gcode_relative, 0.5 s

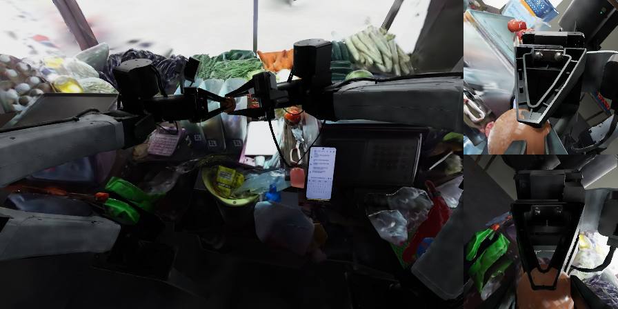R 299 83 368, -22 97 -9, 69 22 69, 37. L 296 96 371, 31 -95 -10, -64 -28 71, 11. Camera -77 3 651, 62 16 -77, 16 -98 -7

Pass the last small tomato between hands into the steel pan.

T1 G91 G1 X0.0 Y0.0 Z0.0 A0.0 B0.0 C0.0 S31.0
T2 G91 G1 X0.4 Y0.1 Z0.5 A0.0 B-0.1 C0.1 S9.8
